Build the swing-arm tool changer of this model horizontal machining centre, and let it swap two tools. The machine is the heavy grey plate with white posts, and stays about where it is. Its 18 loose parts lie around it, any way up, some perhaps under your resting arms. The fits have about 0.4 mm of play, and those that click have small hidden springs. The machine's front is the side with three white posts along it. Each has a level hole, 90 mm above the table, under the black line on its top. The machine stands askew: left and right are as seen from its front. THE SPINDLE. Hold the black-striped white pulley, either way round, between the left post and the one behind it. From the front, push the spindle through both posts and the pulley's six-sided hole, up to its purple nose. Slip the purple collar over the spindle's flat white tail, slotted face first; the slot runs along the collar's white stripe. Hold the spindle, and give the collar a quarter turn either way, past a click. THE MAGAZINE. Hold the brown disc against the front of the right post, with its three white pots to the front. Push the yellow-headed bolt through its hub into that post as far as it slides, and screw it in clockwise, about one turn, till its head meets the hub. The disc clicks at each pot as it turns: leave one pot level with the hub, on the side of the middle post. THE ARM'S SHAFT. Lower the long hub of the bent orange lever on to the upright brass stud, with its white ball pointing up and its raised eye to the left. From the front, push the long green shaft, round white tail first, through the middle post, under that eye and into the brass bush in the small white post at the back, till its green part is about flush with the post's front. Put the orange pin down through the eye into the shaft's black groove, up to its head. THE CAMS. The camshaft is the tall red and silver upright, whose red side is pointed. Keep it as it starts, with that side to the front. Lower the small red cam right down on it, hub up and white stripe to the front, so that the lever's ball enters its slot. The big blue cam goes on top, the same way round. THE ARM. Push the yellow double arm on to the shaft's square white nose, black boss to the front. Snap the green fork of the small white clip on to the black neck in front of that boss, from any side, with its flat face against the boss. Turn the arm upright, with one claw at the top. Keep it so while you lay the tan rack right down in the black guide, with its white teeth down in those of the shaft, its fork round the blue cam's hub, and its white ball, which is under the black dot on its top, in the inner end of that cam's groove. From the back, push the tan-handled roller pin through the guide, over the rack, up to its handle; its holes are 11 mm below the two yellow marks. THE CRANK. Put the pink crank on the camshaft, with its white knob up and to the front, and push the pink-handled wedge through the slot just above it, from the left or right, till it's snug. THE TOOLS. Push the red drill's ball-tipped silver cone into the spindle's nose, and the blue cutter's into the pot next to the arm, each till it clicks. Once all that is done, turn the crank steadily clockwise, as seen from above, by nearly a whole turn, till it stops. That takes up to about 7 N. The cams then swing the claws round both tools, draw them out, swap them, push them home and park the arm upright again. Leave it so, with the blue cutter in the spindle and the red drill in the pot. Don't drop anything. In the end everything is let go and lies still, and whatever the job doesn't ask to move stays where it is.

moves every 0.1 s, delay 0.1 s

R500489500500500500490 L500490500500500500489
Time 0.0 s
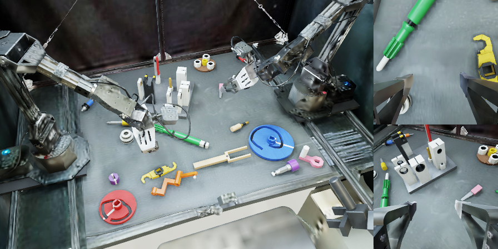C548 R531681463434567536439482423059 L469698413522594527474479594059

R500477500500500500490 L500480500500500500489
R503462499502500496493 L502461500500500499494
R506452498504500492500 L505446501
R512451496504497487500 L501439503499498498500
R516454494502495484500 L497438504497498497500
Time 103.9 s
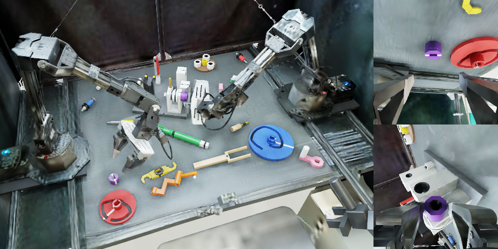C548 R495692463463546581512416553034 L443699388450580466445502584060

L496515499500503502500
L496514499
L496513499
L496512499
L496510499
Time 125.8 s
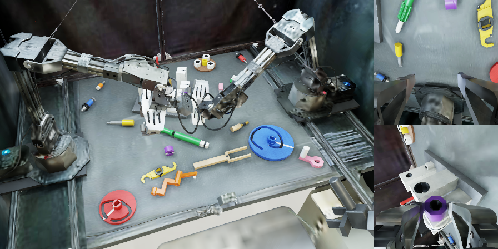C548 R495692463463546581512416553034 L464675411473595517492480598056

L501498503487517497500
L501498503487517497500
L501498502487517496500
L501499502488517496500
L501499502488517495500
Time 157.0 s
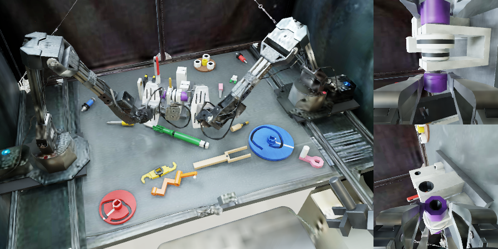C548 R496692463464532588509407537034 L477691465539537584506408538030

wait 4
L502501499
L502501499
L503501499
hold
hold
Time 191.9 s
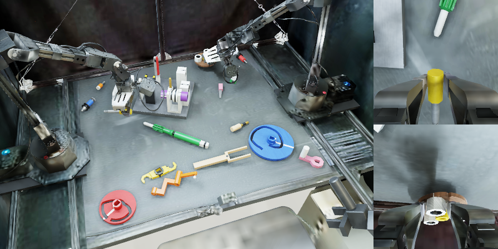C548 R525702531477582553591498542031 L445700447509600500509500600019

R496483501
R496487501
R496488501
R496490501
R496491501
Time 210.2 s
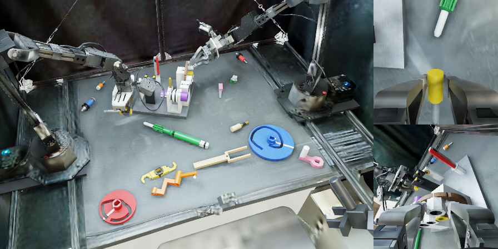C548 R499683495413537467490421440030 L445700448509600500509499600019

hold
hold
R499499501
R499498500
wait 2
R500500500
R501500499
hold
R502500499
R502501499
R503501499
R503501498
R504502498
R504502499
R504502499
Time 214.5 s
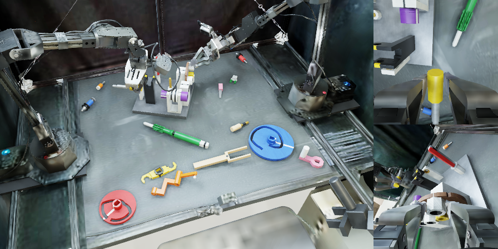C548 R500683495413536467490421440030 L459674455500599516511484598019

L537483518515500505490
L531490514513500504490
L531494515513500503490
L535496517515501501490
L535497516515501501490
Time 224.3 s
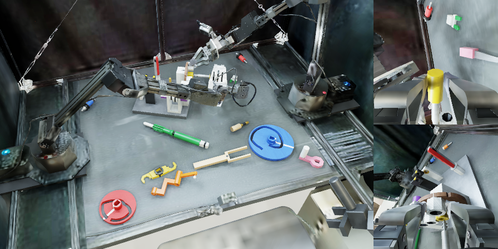C548 R499683495413537467489421440030 L528692490517538591506408538019

L498500500
hold
hold
hold
hold
hold
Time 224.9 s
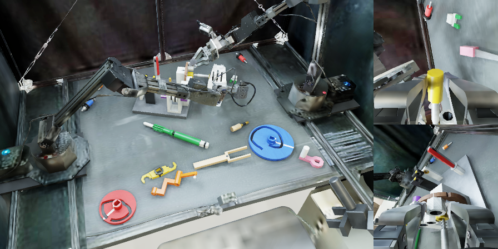C548 R499683495413537467489421440030 L527692490517538591507408537019

hold
hold
L499501500
L498502500
L498501501
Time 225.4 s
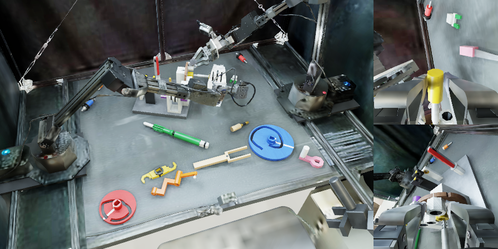C548 R499683495413537467489421440030 L527692490517538591506408538019

L498500501
L498499501
hold
hold
hold
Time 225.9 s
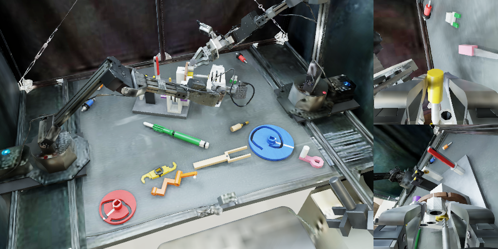C548 R499683495413537467489421440030 L527692490517538591507408538019

hold
L498500501500499500505
L496499501
L494500501
L493500502
L493501502
L493501502
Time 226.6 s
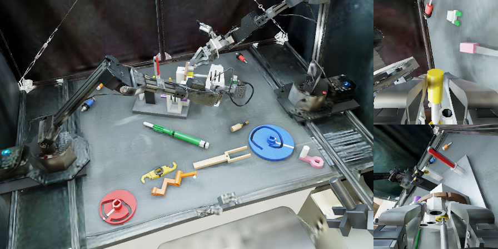C548 R499683495413537467489421440030 L525691490517538591506407537019

L492502503
L493502503
L492502503
L492501503
L492501503
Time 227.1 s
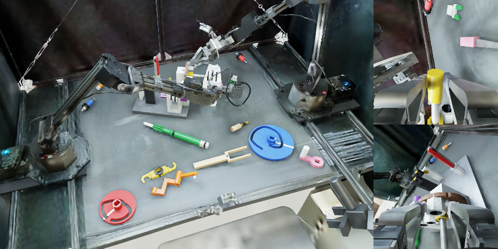C548 R499683495413537467489421440030 L522692490517538591506408538019

L493501503
L495502503
L496503503
L498502503
L498502503
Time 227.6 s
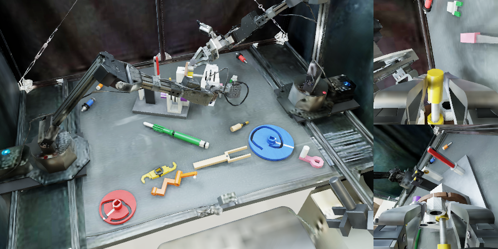C548 R499683495413537467489421440030 L521691490517538591506408538019

L497502503
L497502503
L497502503
L498502503
L498502503
L499502502
L499502502
L499502502
L499502502
L499502502
L498503502
L498502502
L499501502
L499501502
L498502502
L498502502
L499501502
L499501502
L498502502
L498502502
L499501502
R500500501500500500505 L497502502
L494502502
L493502502
L493501502
L493501501
L493501501
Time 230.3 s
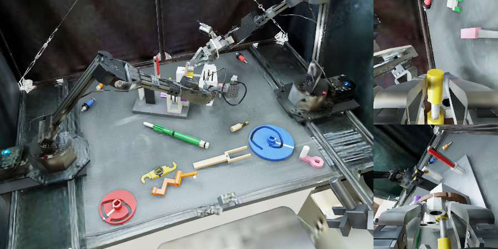C548 R499684495413537467489421440030 L519692491517538591506407537019

L492501501
R500500500 L500500500500500500500
L500500500
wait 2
L500501500
L501500500
L501500499
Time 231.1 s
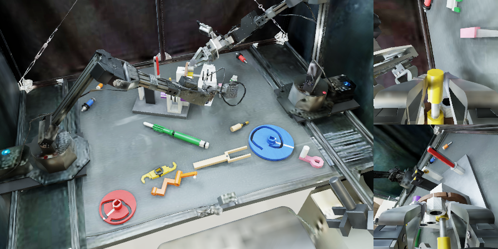C548 R499684495413537467489421440030 L519692491518538591506407538019

L502501499499499501500
L502501499
L502501499
L502502499
L502502499
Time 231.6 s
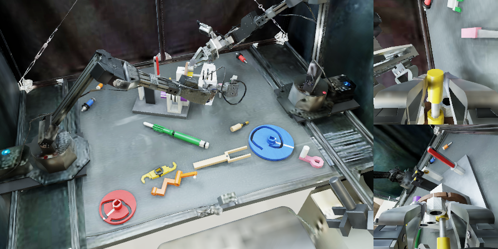C548 R499683495413536467489420440030 L519691491517539590505408539019

L502502499
L502502499
L502502499
L502502499
L502502499
L501503500
L501502500
L502501499
L502501499
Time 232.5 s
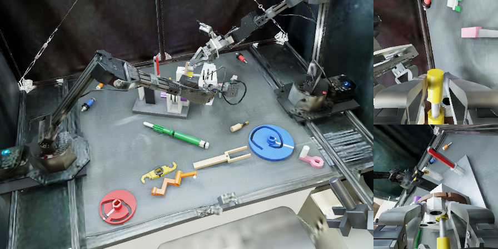C548 R499683495413536467489421440030 L519691491516539591506408538019

L501502499
L501502499
L501502499
L501502499
L501502499
L501502499
L501502499
hold
L501501499
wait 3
L500501499
L499501499
L497500500
L496500500
L495500500
L494499500
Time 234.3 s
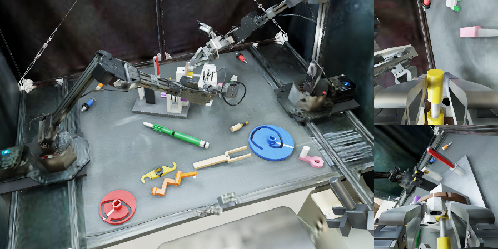C548 R499684495413536467489421440030 L519692491517538591508408537019

L494498501
L494499501
L494499501
L494498501
L494498501
L500500500500500500500
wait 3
L499499500
L498498500499499499500
L497498500499498498500
L496497500499498498500
L496497500499498498500
L496498500499498498500
L496497500499498498500
L496497500
L496497500499498498500
L496497500499498498500
L496497500499498498500
L500500500500500500500
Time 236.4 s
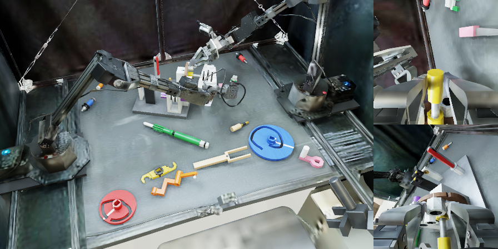C548 R499684495413536467489421440030 L519692491517538591508408538019

L500500500500500500500
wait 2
L501500500
L501499499
L502498499
L503497499500499499500
L503497499
L503499499
L503499499
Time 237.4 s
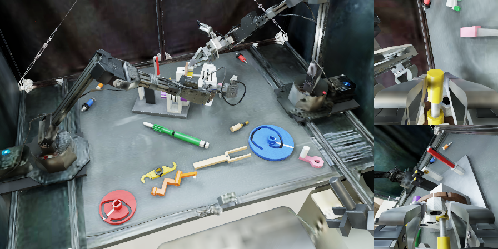C548 R499684495413536467490421440030 L519691491517539591506408539019

L503499499
L503500499
L503500499
L502500499
L502500499
L503500499
L502500499
hold
L502500500
L503500499
L503500499
L502500499
hold
L502500500
L503500499
L503500499
L502500499
hold
L502500500
L503500499
L502500499
L502500499
L501500500
L500500500
L499500500
L498500500
L497500499
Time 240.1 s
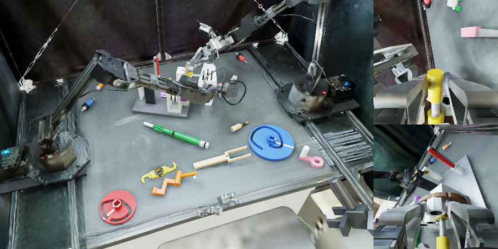C548 R499683495413536467490421440030 L519691491517539591506408538019

L496500500
L496499500
L496499501
L496498502
L496500502
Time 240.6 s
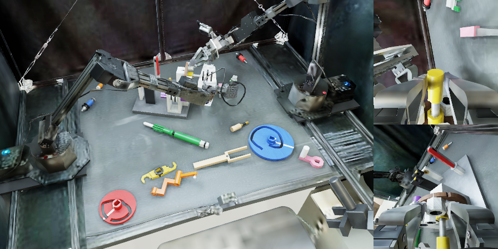C548 R499684495413536467490421440030 L519691490518538591507408538019

L496499502
L496499502
L496499502
L496499502
L497499502
L498499502
L500499502
L501499502
L502500502
L503499502
L503500501
L503500501
L503501501
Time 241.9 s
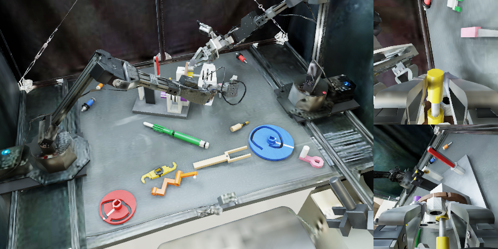C548 R499683495413536467490421440030 L519691490517539590505408539019

L503501501
L503501501
L503501501
L503501501
L503501501
L503501501
L503500501
L503500500
L502501500
L502500500
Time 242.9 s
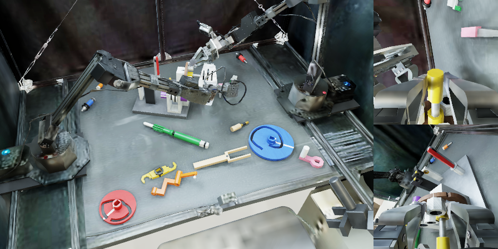C548 R499683495413536467489421440030 L519691491516539591505408538019

L502500500
L502500500
L502500500
L502500500
L502500500
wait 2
L500500500
L499500500
L498500500
L496500501
L495501501
L494500501
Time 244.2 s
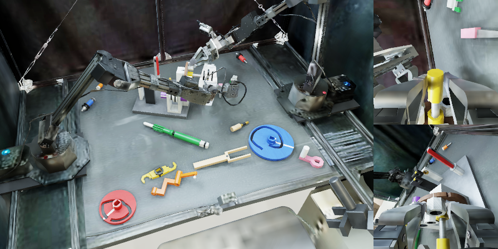C548 R499684496413536467489421440030 L519692491517538591507408537019

L494499501
L494499501
L494498501
L494498501
L495498501
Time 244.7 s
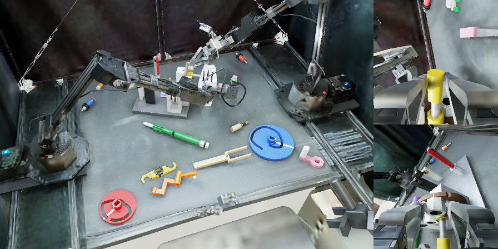C548 R499684496413536467489421440030 L519692490518538591508407537019

L495499502
L495499501
L495498502
L495499502
L495499502
L495499502
L495499502
L496499502
L497499501
L497499501
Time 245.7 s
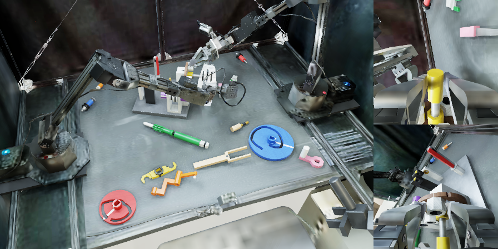C548 R499684495413536467489421440030 L519691490518538591507408538019

L497499502
L500500500500500500500
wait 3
L500500501
L502501501
L503501502
L504501502500499500500
L503501502
L503501502
L503502501
L503502501
L503502501
L503502501
L503502501
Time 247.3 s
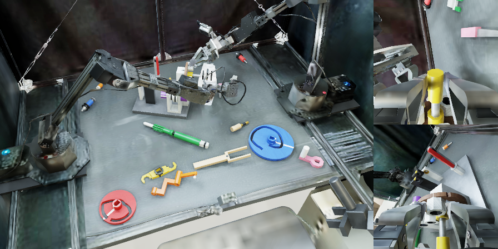C548 R499683495413536467489421440030 L519691491517539591505408539019

L503502501
L503501501
L502502500
hold
hold
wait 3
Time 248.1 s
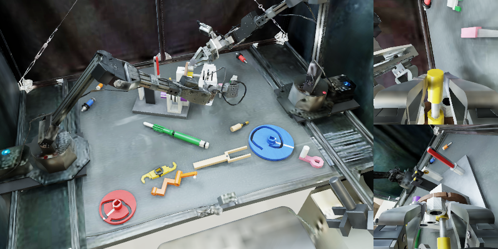C548 R499684495413536467489421440030 L519692491517538591506408538019

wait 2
L500500500
L498500500
L497500500
L495500501
L494500501
L493500501
L493499501
L493499501
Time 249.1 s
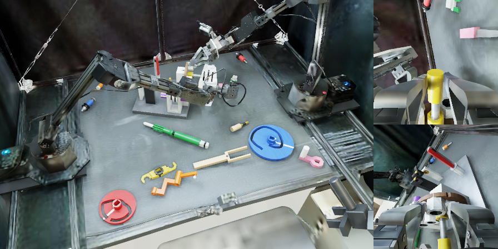C548 R499684495413536467489421440030 L519692491518537591508407537019

L494498501498498498500
L494498501498498498500
L494498501499498498500
L494498501
L494498502499498498500
L494498501
L494499501
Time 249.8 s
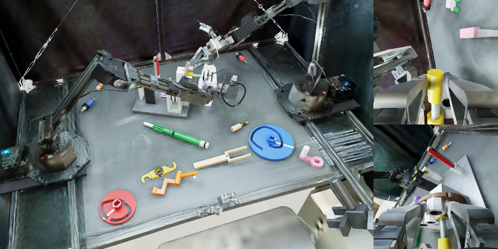C548 R499684495413536467489421440030 L519692491518537591508407537019

L494498501
L494498501
L494498501
L494498501
L494498501
L495499500
L495499501
L500500500500500500500
L500500500
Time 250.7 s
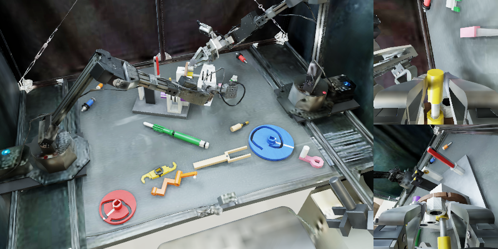C548 R499684495413536467489421440030 L519692491519538591507407537019

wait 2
L499500500498499500500
L498500501497499501500
L496499502496498501500
L495499503495497501500
L496499503496497500500
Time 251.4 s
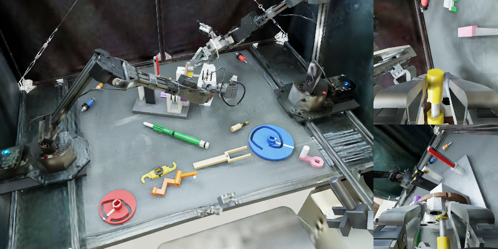C548 R499684495413536467490421440030 L519692490518541589508409541019

L496499504498498500500
L496499505
L496500505
L496500504
L496500505
L496500505
L496500504
L496500504
L496500505
L496500505
L496500504
L497499504
L498499504
L498499504
L498499504
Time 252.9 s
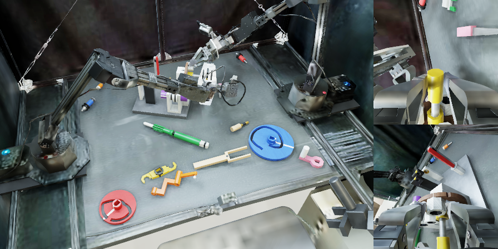C548 R499684495413536467490421440030 L519692490517543589508410542019

L498499503
L498500503
L498499503
L498499503
L498499503
L498499503
L497499504503499500500
L497499505506499499500
L495500505508498500500
L495501505510499501500
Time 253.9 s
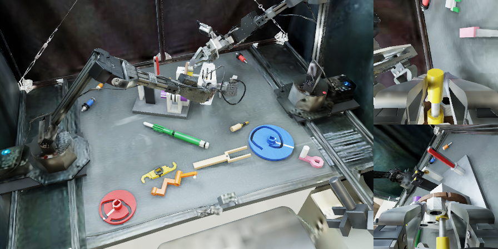C548 R499683495413536467490420440030 L519691490518539590504408539019

L495503505507499502500
L495503504505499503500
L495504504503498503500
L495504504502499503500
L495504504501499503500
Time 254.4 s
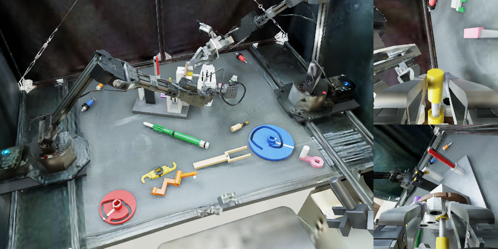C548 R499683495413536467490420440030 L519691490518534592504406534019

L495503504501499503500
L495503504501499503500
L496503504501499503500
R500500501 L496503504501498503500
L497504504501498503500
L497504504501498503500
L498503503501499503500
L498503503
L498504503
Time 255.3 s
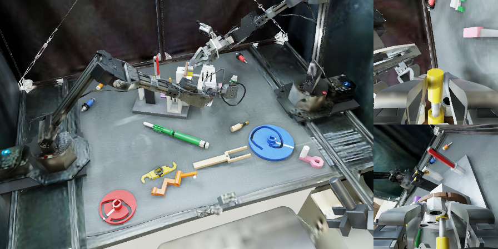C548 R499683495413536467489420441030 L519691490518535592505406534019

L498503503
L498503503
L498503503
L498503503
L498503503
L498503503
R500500500 L499503503
L500504503499499502500
L501503503
L503503504498500501500
L503503504498500501500
L505503504498501501500
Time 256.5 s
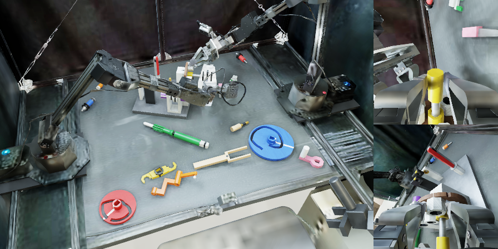C548 R499684495413537467489421440030 L519691491517537591505407537019

L505502503
R500498499 L505502502
R500499498 L504502501
R500498498 L505502501
R500498498 L505502501
R500498498 L505502501
R500498498 L504502501
R500498498 L504502501
R499498497 L504502501
R499498498 L504502501
R500499498 L504502500
R499499497 L504501500
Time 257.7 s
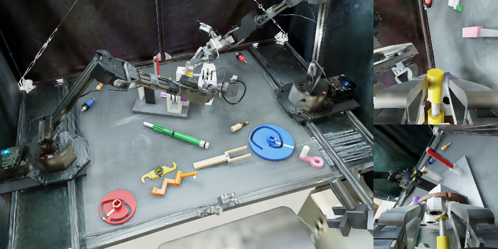C548 R499684496413537467489421440030 L519691492517538591505408538019

R499498498 L504502500
R499499498 L503501500
R499499497 L503501500
R500499498 L503501500
R499498498 L502501500
R499498498 L502501500
R499498498 L503501500
R499499497 L503501500
R499498498 L502501500
R499498498 L502501500
R499498498 L502501500
R499498498 L502501500
R499498498 L503501499
R499499498 L501501500
R499499498 L499501500
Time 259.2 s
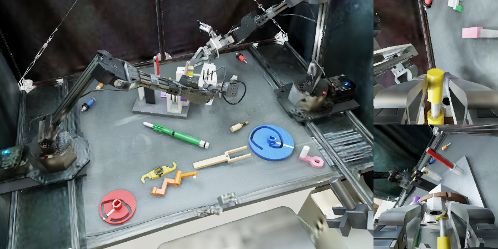C548 R499683496413537467489421440030 L519691492517538591506408538019

R500500498 L498501500
R500500498 L497502499
R499499498 L496501500
L495501500
R500500498 L495500500
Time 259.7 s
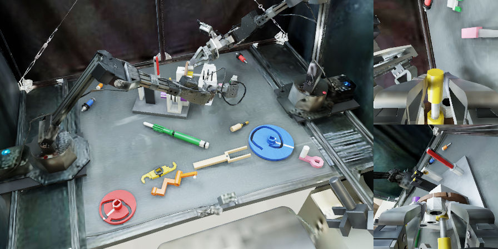C548 R499683496413537467489421440030 L519692492518537591508407537019

R500500498 L495499500
L495499500
L495499500
L495499500
L495499500
L495499500
L495499500
L496499501
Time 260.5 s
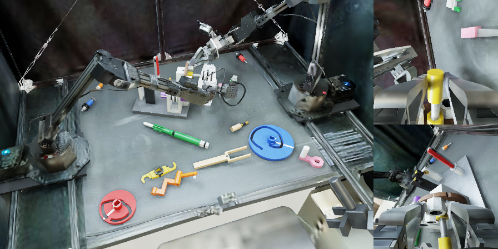C548 R499683496413537467489421440030 L519692492519537591508407537019

L496499501
L495499501
L496499501
L496499501
L496499501
L496499501
L496499501
L496499501
L500500500500500500500
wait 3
L500500499
R500501501 L501500498500499500500
L501500496
L502499495499498501500
L502500496
